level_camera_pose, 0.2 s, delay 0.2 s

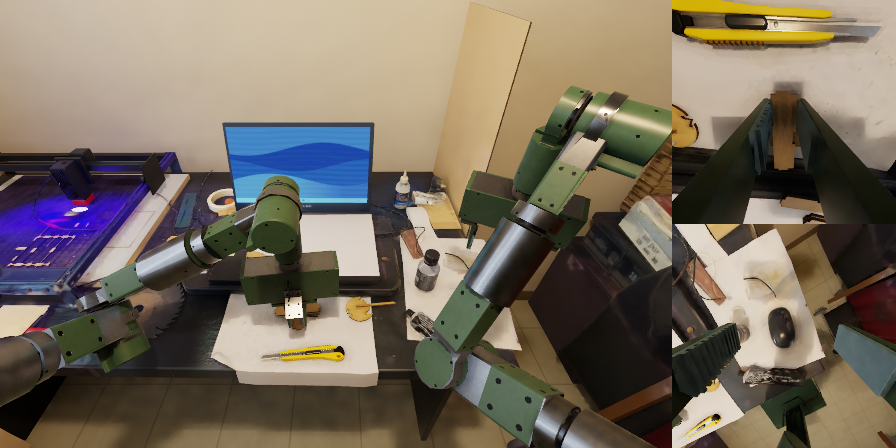R 287 402 410, 14 96 23, 86 0 -50, 86. L -76 528 352, 0 100 -1, -99 0 -12, 20. Base. Head 0 40. Camera 558, 0 64 77, 100 0 0
R572601352514596523586500450086 L481632338500600499401500488020 B500500500 E500500

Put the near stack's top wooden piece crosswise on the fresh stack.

L481633338500600499401500488018
